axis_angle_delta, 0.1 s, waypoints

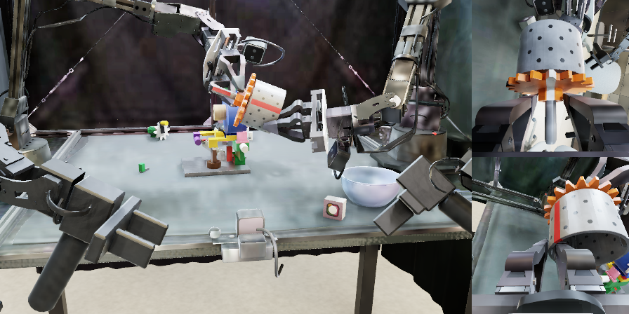R -210 -62 174, 33 92 -19, 90 -25 37, 4. L -155 0 219, -75 -30 -59, -55 -21 81, 30. Camera -1022 106 369, 95 -11 -30, -12 -99 0

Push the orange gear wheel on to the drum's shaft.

right position: -0.1 0.0 0.1; rotation: -0.34 -0.72 0.61 0.1; gripper: 0.0
left position: 0.1 0.9 0.4; rotation: 0.17 0.22 0.96 0.4; gripper: 0.0
